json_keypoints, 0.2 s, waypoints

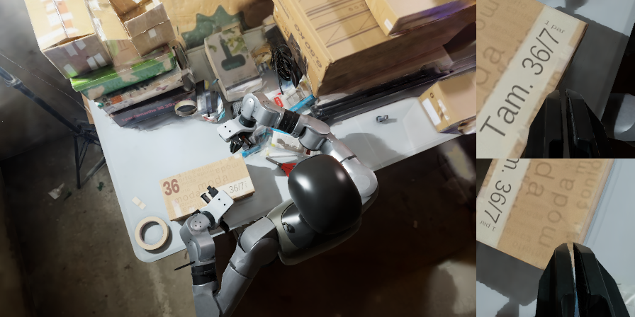R 269 91 144, -36 55 -76, 93 29 -23, 3. L 129 162 136, 27 -65 -71, -92 -39 0, 3. Camera 4 187 1072, 25 -10 -96, -39 -92 0
{"right": {"points": [311.8, 25.4, 235.0, 258.5, 87.6, 146.5, 279.5, 94.1, 141.3]}, "left": {"points": [96.1, 239.9, 221.7, 118.2, 157.6, 136.4, 139.0, 166.4, 136.3]}}

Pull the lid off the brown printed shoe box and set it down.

{"right": {"points": [294.2, -2.5, 237.2, 227.9, 47.0, 149.5, 248.3, 54.5, 141.5]}, "left": {"points": [105.6, 273.7, 223.9, 135.3, 197.2, 135.6, 156.0, 209.0, 135.5]}}
